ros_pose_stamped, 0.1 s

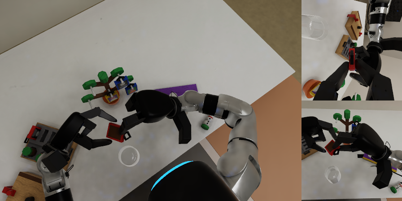R 254 35 186, 17 87 -46, 0 47 89, 10, tips -5 89 143, 3 118 142, -47 55 75. L 273 63 177, -57 -72 -40, 62 -70 36, 52, tips 13 71 136, 15 139 133, 55 59 66. Camera 116 21 765, 28 -17 -95, -54 -84 -1
right_pose: {position: {x: 0.2544, y: 0.0354, z: 0.1861}, orientation: {x: 0.043, y: 0.853, z: 0.515, w: 0.075}}
right_gripper: {position: 0.0103}
right_thumb: {thumb_x: -0.0045, thumb_y: 0.0888, thumb_z: 0.1435}
right_index: {index_x: 0.0027, index_y: 0.1181, index_z: 0.1416}
right_middle: {middle_x: -0.0471, middle_y: 0.0552, middle_z: 0.0747}
left_pose: {position: {x: 0.2732, y: 0.0625, z: 0.1766}, orientation: {x: 0.811, y: 0.204, z: -0.436, w: 0.332}}
left_gripper: {position: 0.0521}
left_thumb: {thumb_x: 0.0134, thumb_y: 0.0711, thumb_z: 0.1359}
left_index: {index_x: 0.0152, index_y: 0.1393, index_z: 0.1332}
left_middle: {middle_x: 0.0550, middle_y: 0.0595, middle_z: 0.0664}

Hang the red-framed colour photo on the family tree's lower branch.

right_pose: {position: {x: 0.2546, y: 0.0354, z: 0.1860}, orientation: {x: 0.043, y: 0.853, z: 0.515, w: 0.075}}
right_gripper: {position: 0.0025}
right_index: {index_x: 0.0026, index_y: 0.1183, index_z: 0.1416}
left_gripper: {position: 0.0624}
left_thumb: {thumb_x: 0.0135, thumb_y: 0.0707, thumb_z: 0.1359}
left_index: {index_x: 0.0153, index_y: 0.1398, index_z: 0.1332}
